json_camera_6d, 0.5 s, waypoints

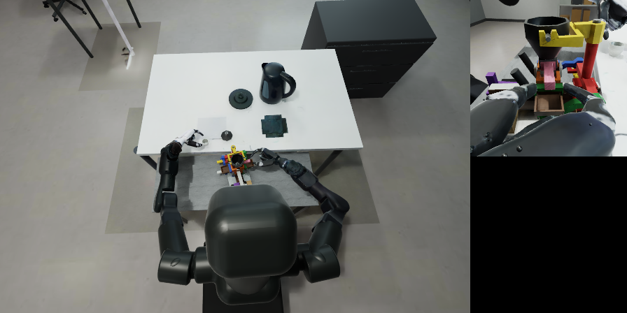R 91 16 1108, -93 32 15, -24 -88 40, 31, tips -1 98 167, -3 152 182, -10 98 117, -31 99 119, -48 100 120. L -184 -89 1183, 63 34 69, 4 -91 41, 53, tips -7 105 159, -6 178 167, 8 110 110, 33 113 109, 41 114 111. Camera 1092, -2 -40 -92
{"right": {"position": [0.091, 0.016, 1.108], "rotation": [-0.261, -0.340, -0.903, -0.240, -0.883, 0.402], "gripper": 0.031, "thumb": [-0.001, 0.098, 0.167], "index": [-0.003, 0.152, 0.182], "middle": [-0.010, 0.098, 0.117], "ring": [-0.031, 0.099, 0.119], "little": [-0.048, 0.100, 0.120]}, "left": {"position": [-0.184, -0.089, 1.183], "rotation": [-0.772, 0.235, 0.591, 0.041, -0.909, 0.415], "gripper": 0.053, "thumb": [-0.007, 0.105, 0.159], "index": [-0.006, 0.178, 0.167], "middle": [0.008, 0.110, 0.110], "ring": [0.033, 0.113, 0.109], "little": [0.041, 0.114, 0.111]}}

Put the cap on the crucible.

{"right": {"position": [0.091, 0.016, 1.108], "rotation": [-0.262, -0.341, -0.903, -0.241, -0.883, 0.403], "gripper": 0.036, "thumb": [-0.001, 0.099, 0.167], "index": [-0.003, 0.151, 0.182], "middle": [-0.010, 0.098, 0.117], "ring": [-0.031, 0.099, 0.119], "little": [-0.048, 0.100, 0.120]}, "left": {"position": [-0.159, -0.113, 1.168], "rotation": [-0.903, 0.035, 0.427, 0.144, -0.914, 0.380], "gripper": 0.041, "thumb": [-0.007, 0.106, 0.159], "index": [-0.006, 0.174, 0.167], "middle": [0.008, 0.110, 0.110], "ring": [0.033, 0.113, 0.109], "little": [0.041, 0.114, 0.111]}}
